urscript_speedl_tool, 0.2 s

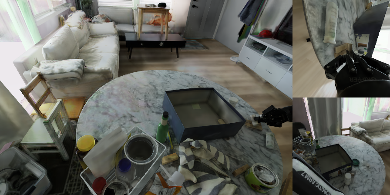R 615 536 516, -71 65 26, -61 -76 22, 15. Camera 585, 3 63 78, 100 -5 0

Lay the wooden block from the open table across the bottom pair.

speedl(in_tool([0.003, -0.012, 0.016, 0.01, 0.03, -0.01]), a=5)
rq_move(255)
